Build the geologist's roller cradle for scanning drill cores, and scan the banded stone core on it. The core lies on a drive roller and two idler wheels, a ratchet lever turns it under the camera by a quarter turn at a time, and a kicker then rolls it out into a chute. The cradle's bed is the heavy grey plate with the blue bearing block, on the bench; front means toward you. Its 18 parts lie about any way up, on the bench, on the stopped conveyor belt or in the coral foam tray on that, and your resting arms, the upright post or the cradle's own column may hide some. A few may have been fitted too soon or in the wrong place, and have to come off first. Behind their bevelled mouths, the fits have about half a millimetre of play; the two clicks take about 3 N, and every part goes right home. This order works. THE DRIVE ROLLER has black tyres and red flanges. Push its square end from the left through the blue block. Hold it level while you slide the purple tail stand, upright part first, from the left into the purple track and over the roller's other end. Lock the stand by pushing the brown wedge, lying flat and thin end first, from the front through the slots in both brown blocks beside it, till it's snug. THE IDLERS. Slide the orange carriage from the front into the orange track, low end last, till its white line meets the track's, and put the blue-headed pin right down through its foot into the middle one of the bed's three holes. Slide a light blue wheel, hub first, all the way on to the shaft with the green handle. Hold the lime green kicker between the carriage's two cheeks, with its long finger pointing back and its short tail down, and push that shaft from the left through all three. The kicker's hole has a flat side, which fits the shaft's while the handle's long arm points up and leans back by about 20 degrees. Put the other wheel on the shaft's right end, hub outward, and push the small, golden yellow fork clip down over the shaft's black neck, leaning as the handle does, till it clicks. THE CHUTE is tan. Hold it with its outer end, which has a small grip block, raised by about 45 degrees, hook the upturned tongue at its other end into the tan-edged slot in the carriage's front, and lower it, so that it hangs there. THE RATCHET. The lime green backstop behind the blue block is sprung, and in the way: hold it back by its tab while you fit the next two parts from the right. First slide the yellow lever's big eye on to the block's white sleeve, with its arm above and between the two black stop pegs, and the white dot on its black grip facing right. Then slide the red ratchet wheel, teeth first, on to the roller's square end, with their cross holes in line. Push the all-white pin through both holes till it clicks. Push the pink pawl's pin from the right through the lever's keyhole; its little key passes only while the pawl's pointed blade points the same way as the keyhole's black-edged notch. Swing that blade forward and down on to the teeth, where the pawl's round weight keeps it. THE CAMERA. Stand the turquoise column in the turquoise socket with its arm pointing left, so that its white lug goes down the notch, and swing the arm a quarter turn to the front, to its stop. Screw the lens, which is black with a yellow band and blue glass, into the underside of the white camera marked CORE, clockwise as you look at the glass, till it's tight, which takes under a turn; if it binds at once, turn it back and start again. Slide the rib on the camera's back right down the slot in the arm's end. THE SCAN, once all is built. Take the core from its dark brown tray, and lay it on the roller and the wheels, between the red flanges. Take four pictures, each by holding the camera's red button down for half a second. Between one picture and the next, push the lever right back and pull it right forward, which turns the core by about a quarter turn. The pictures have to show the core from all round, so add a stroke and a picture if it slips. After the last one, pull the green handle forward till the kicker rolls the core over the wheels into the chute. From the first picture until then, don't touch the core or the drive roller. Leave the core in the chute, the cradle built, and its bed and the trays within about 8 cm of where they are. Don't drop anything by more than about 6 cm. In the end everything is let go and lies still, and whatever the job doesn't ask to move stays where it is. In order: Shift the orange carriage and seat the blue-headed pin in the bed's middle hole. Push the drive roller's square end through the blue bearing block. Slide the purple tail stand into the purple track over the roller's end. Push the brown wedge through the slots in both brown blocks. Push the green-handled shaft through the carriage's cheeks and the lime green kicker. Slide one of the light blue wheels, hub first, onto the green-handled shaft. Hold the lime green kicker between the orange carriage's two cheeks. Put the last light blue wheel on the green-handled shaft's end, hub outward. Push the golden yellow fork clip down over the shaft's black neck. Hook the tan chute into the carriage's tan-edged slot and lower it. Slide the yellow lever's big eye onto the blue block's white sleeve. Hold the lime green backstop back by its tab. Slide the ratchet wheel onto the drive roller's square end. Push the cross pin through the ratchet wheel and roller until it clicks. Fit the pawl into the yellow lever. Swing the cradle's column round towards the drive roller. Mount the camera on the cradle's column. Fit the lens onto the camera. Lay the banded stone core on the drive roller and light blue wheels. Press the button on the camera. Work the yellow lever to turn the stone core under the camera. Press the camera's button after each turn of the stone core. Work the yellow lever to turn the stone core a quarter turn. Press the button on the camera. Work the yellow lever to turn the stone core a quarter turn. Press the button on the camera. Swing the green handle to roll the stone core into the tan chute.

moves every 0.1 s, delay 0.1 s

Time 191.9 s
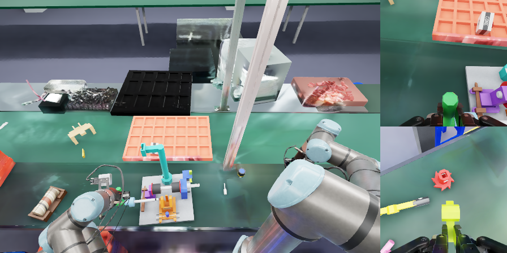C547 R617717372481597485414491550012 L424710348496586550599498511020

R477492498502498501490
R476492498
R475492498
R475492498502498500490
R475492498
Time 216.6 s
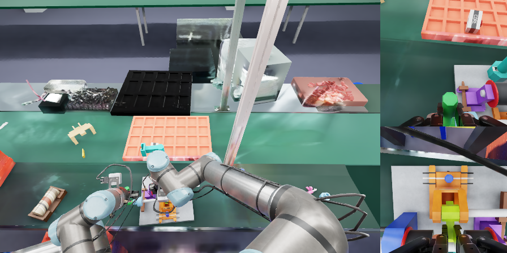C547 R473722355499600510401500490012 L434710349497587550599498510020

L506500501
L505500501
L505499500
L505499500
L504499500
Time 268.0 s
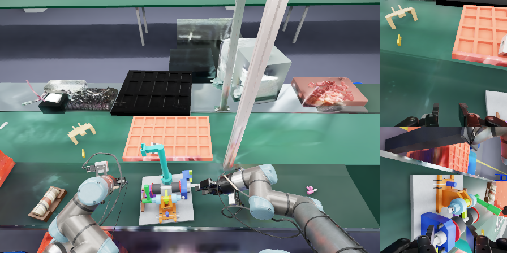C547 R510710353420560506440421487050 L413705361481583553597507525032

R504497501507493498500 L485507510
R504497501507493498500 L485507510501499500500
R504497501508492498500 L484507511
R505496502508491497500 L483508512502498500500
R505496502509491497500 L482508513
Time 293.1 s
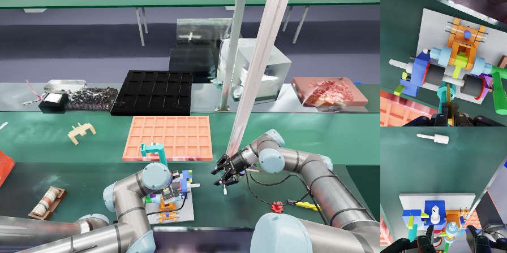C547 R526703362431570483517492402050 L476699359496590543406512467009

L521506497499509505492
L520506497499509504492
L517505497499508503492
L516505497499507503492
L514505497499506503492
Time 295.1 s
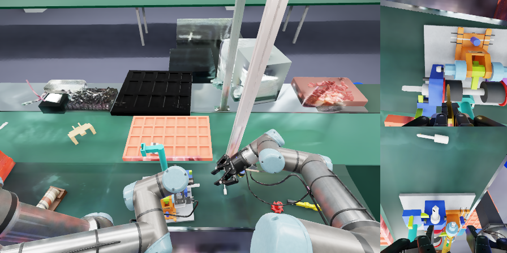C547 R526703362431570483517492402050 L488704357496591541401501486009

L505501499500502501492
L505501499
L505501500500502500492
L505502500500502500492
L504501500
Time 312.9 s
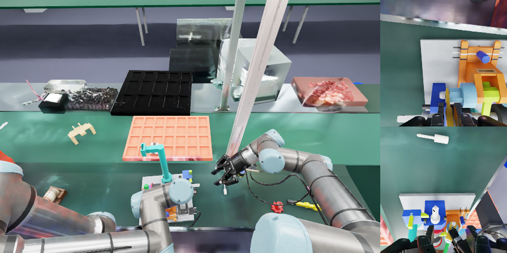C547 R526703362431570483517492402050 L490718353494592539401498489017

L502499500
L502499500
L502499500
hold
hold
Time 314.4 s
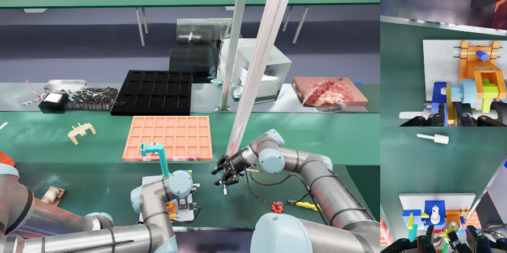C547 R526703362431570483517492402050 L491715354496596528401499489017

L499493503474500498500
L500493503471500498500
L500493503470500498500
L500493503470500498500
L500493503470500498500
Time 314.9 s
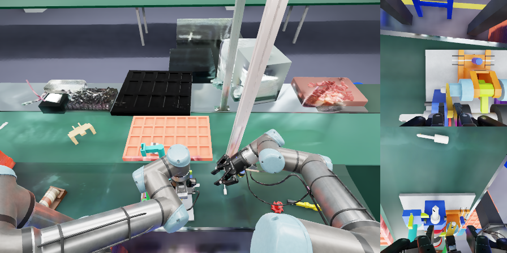C547 R526703362431570483517492402050 L491713355499600499401499490017

L500493503470500497500
L500493503470500497500
L500493503469500497500
L500495502477500498483
L500497501484500499483
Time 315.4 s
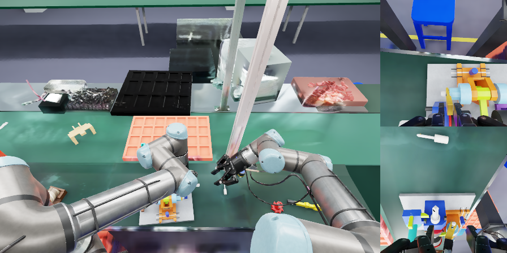C547 R526703362431570483517492402050 L491711355502596472400500490017

L499499501491500499483
L499500500495500500490
hold
hold
hold
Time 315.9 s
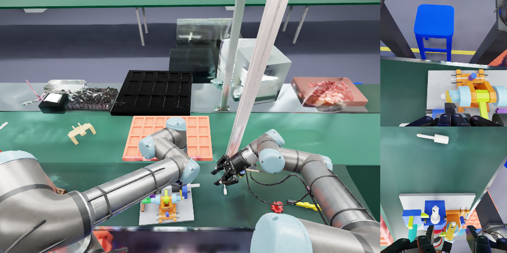C547 R526703362431570483517492402050 L491710356503593464400500490000

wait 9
L500500500
L499501500498500499500
L499502501
L499502501
L499503501497500500500
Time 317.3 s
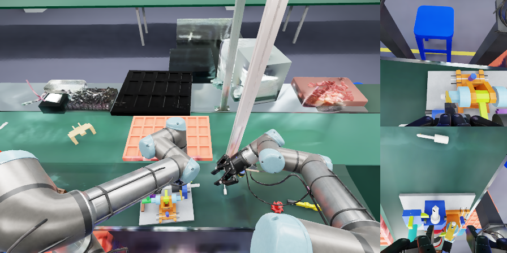C547 R526703362431570483517492402050 L490711356504593463400500490000

L499503501
L499503500
L500503500
L500504499
L500504499
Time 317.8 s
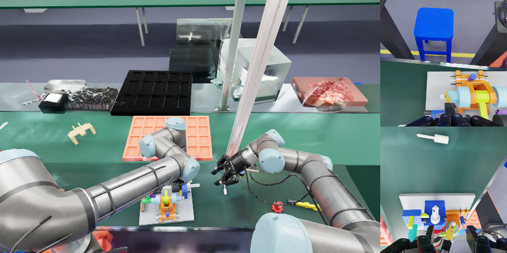C547 R526703362431570483517492402050 L490711356504592462400500490000

L500504499
L500504499
L500504498
L500504498
L500504498
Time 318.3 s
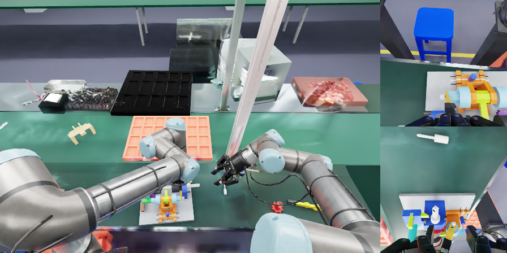C547 R526703362431570483517492402050 L490712355504592462400500490000

L500503499
L500502499
L500502499
L500502499
L500502499
L500502499
L500502499
L499502499
L499502499
L499502499
L499502499
L499502499
L500502499
L501502499
L502502499
L503502499
L503503500498500500500
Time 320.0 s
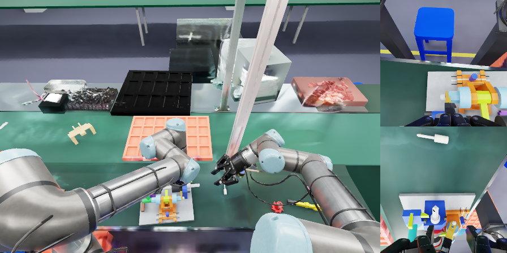C547 R526703362431570483517492402050 L491713355504592462400500490000

L502503501496500500500
L501503501496500500500
L499504502495500500500
L499504502495500500500
L499504502495500501500
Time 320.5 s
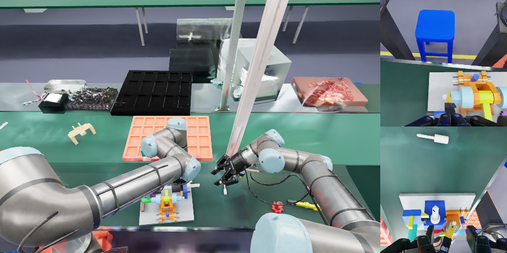C547 R526703362431570483517492402050 L491713356504591459400500490000

L499504502495500501500
L499503503496500500500
L499502501498500500500
L499501500500500500500
L499500499
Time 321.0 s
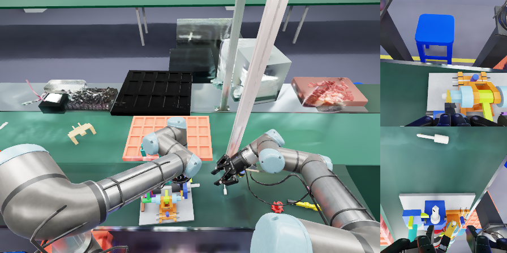C547 R526703362431570483517492402050 L491714356504590456400500490000

L499500498503500501500
L499499497504500501500
L499499497504500501500
L500499497
hold
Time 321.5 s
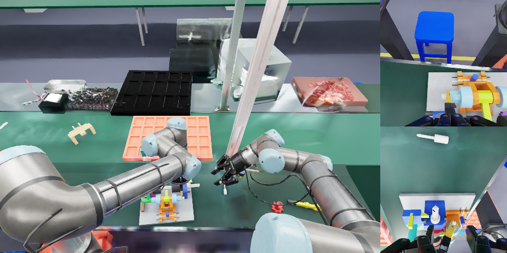C547 R526703362431570483517492402050 L491713356504591459400500490000

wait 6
L500502500
L500502499
L500503499
L500504499
L500503499
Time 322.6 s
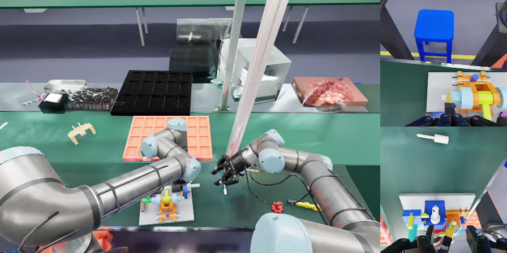C547 R526703362431570483517492402050 L491714355503591460400499490000

L500503499
L500502499
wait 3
L500502499
L500503499
L500504499
L500504498
L500504499
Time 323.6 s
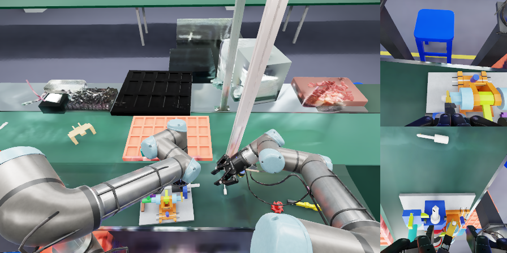C547 R526703362431570483517492402050 L491714355504592460400500490000

L500503499
L500502499
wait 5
L500501500
L500502499
hold
hold
hold
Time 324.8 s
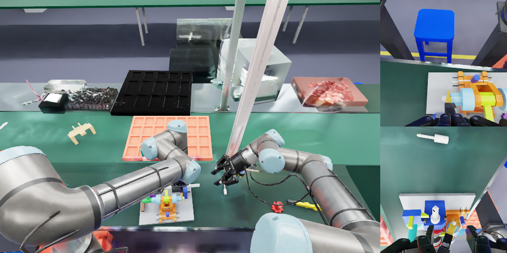C547 R526703362431570483517492402050 L491715355504592460400500490000

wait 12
L498496502
L497490504
L496485506
L496480509
L497481509
L495480506502500499500
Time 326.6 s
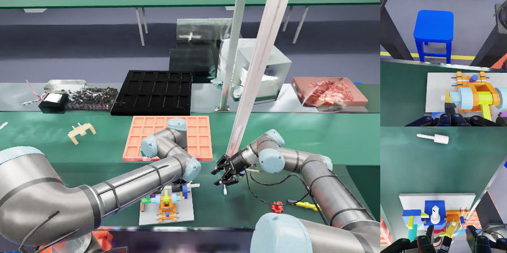C547 R526703362431570483517492402050 L491712356503591459400499490000

L493479503
L491478500503500500500
L490477499504499500500
L490476498504499500500
L490476498504499500500
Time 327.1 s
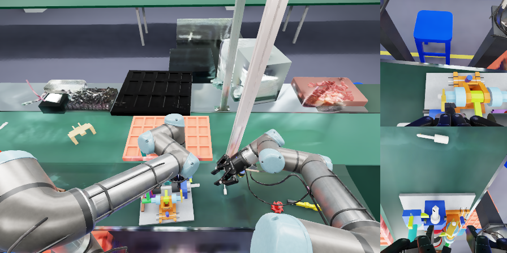C547 R526703362431570483517492402050 L488706356503592461401499490000

L489476497504499501500
L491481498503500501500
L491481497504500501540
L491480497504500500540
L490479496504499500540
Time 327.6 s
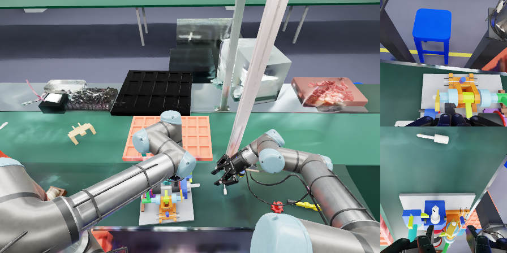C547 R526703362431570483517492402050 L485700355503594465401499489008

L489478495504499500540
L488478495504499500540
L488477495505499501534
L488477495505499501524
L488477495505500501524
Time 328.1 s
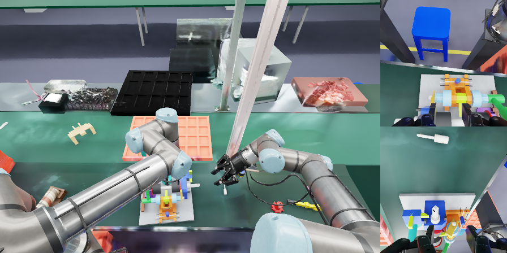C547 R526703362431570483517492402050 L482694353502595469401499488053

L488478495504500501511
L488478495504500500500
L488477496504499500500
L487477496505499500500
L487477496505499501500
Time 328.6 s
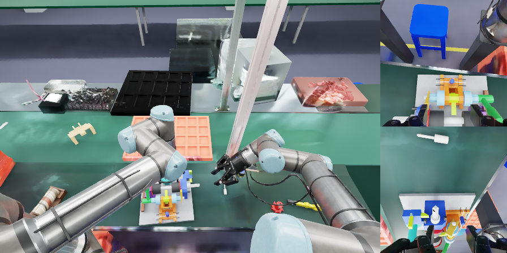C547 R526703362431570483517492402050 L478688352502596473401498488065

L487477496505499501500
L487477496505499501500
L487477496505499501500
L485479498504499501500
L483481501504499501500
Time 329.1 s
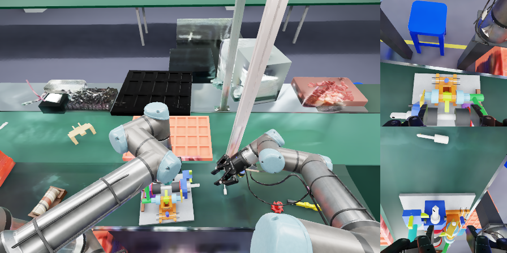C547 R526703362431570483517492402050 L475682350500597477401497487065

L482482503504498501500
L480483504505498501500
L480483505505498501500
L480483505505498501500
L479483505505498501500
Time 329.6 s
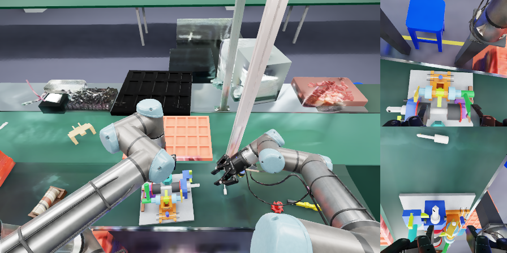C547 R526703362431570483517492402050 L470677351499598481401496485065

L480484505504498501500
L479486506504498501500
L479488508504498501500
L478489509504498501500
L478490510504498501500
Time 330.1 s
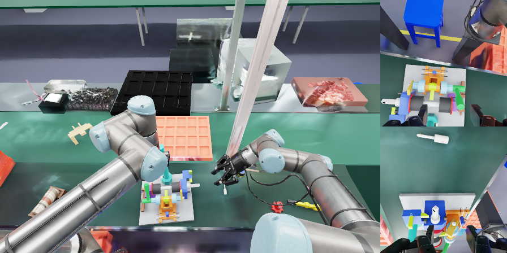C547 R526703362431570483517492402050 L463674353498599485402496483065

L478491510504498501500
L478491511504498501500
L478491511504498502500
L478491511504498502500
L478492511504498502500
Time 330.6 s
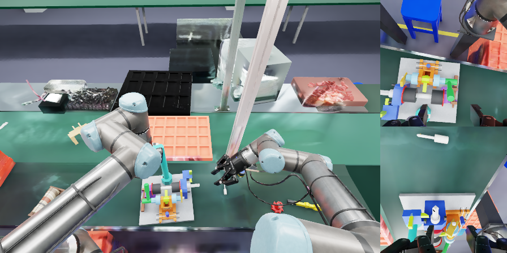C547 R526703362431570483517492402050 L457672355497599489402495480065

L478493512503498501500
L478494512503498501500
L478495513503498501500
L478496513503498501500
L478496514503498501500
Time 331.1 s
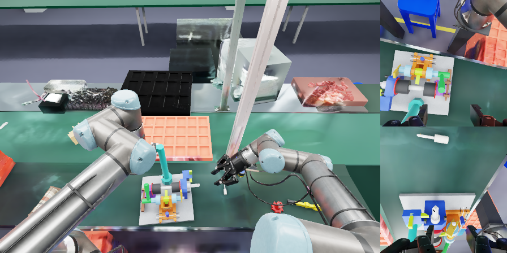C547 R526703362431570483517492402050 L450670359495600492403494478065

L478496514503497501500
L479496514503497502500
L479497514503497502500
L479498514503498502500
L479498515503498501500
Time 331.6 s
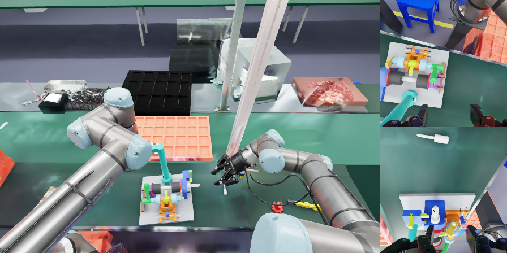C547 R526703362431570483517492402050 L444670362494600494403492475065

L479499515503498501500
L479499515503498501500
L479499515503498501500
L479499515503498501500
L479499515503498501500
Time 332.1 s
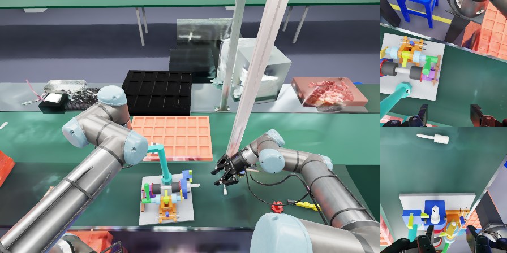C547 R526703362431570483517492402050 L437670367492600497404492473065

L479499515503498501500
L479500516503497502500
L479500516503497502500
L479500516503497502500
L479500516502498501500
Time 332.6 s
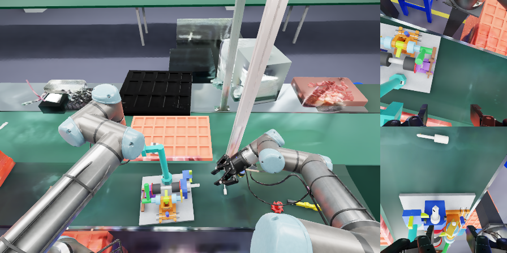C547 R526703362431570483517492402050 L431670371491600499405491470065

L479500516502498501500
L480500516502498501500
L480501515503498501500
L480501515503498501500
L480501516503498501500
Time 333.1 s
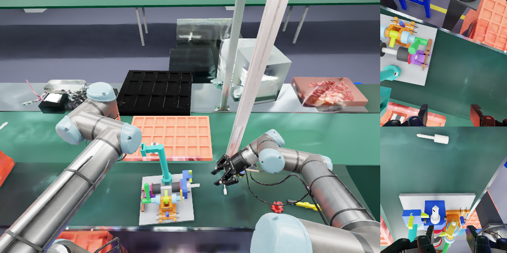C547 R526703362431570483517492402050 L425671375489599501406490468065

L480502516502498501500
L480502516502498501500
L480501516502497502500
L480501516502497502500
L479501516503497502500
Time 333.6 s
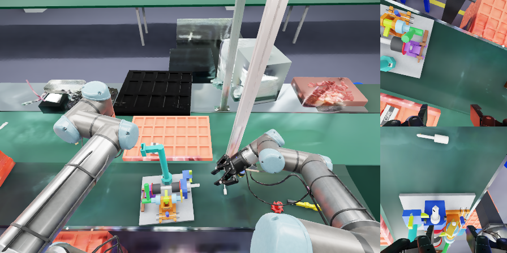C547 R526703362431570483517492402050 L419672380488599502407489465065

L480502516503498501500
L480502516503498501500
L480502516503498501500
L480502516502498501500
L480502516502498501500
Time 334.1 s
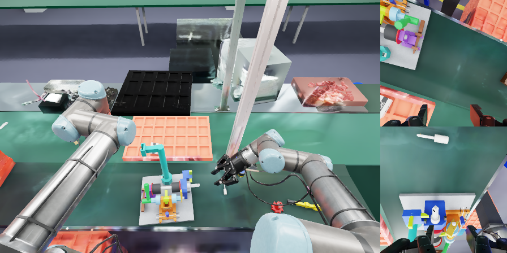C547 R526703362431570483517492402050 L413673384487599504408489463065

L480502516502498501500
L480502516502498501500
L480503517503498501500
L480503517503498501500
L480503517503498502500
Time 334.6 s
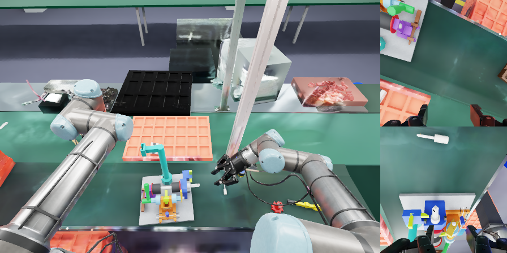C547 R526703362431570483517492402050 L407674389485599506409489460065

L480503516502497502500
L480503516502497502500
L480503516502497501500
L480503516503498501500
L480503517503498501500
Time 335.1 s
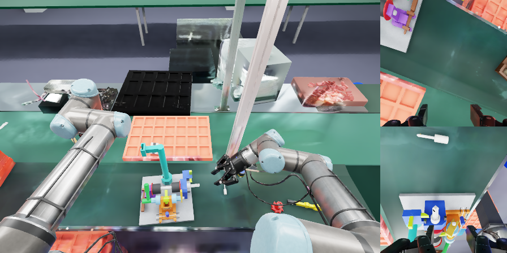C547 R526703362431570483517492402050 L402676393483598507410488458065

L480503517503498501500
L481503517503498501500
L481503516502498501500
L481503516502498501500
L481503516502498502500
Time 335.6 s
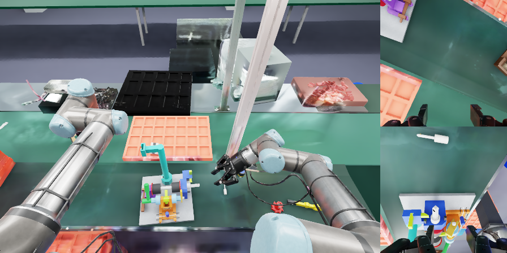C547 R526703362431570483517492402050 L396677397482598509411488456065

L480503517503498502500
L480503517503498502500
L480503517503498501500
L480503517503498501500
L481503516503498501500
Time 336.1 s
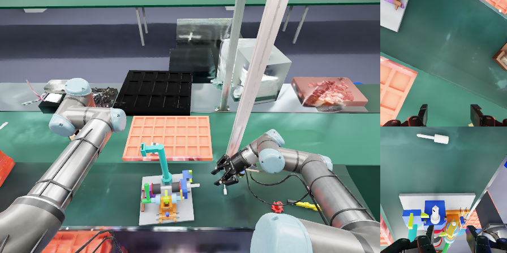C547 R526703362431570483517492402050 L390679402480597511412488454065

L481504516503498501500
L481504516503497501500
L481504517503497501500
L481504517503497502500
L481504517503498502500
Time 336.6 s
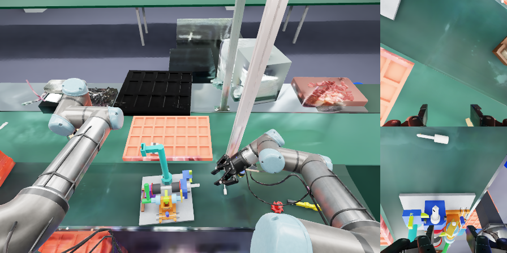C547 R526703362431570483517492402050 L385680406479597513414488451065

L481504517503498502500
L480504517503498501500
L481504516503498501500
L481505516503498501500
L481505517503498501500
